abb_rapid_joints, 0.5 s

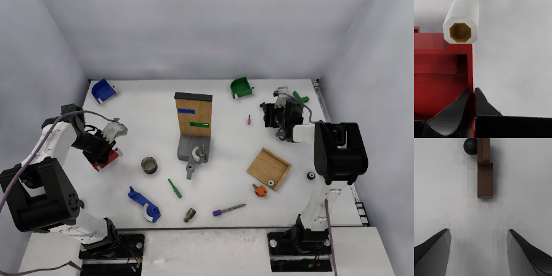R joints -1 114 58 24 -10 -5, 501 -284 37, 84 17 -51, 18 -98 -2, 45. L joints 15 91 64 -57 18 62, 277 361 83, 20 -27 -94, -74 -68 4, 3. Camera -109 9 852, 53 -2 -85, -2 -100 1
T_ROB_R: MoveAbsJ [-0.7,113.7,57.7,24.4,-10.3,-5.0], vmax, fine, tool0;
T_ROB_R: g_MoveTo 44.9;
T_ROB_L: MoveAbsJ [15.3,91.0,64.4,-56.7,18.0,61.9], vmax, fine, tool0;
T_ROB_L: g_MoveTo 2.9;

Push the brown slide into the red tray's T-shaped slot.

T_ROB_R: MoveAbsJ [0.3,124.3,67.3,28.4,-7.7,-4.5], vmax, fine, tool0;
T_ROB_R: g_MoveTo 44.1;
T_ROB_L: g_MoveTo 0.0;
